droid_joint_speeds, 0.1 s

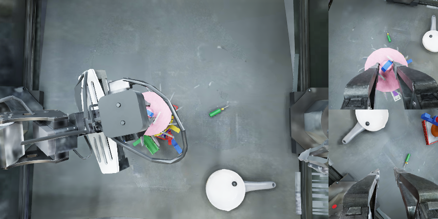R joints 25 -52 42 0 72 -31, -79 -292 245, -19 40 -90, 57 79 23, 22. L joints -5 -13 11 19 50 -27, 13 37 313, 18 -68 -71, -97 -25 0, 17. Camera -4 6 721, 6 0 -100, 0 -100 0

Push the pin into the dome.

[0.00, 0.00, 0.00, 0.00, 0.00, 0.00, 0.63, -0.02, 0.00, 0.12, 0.05, -0.10, -0.08, 1.00]
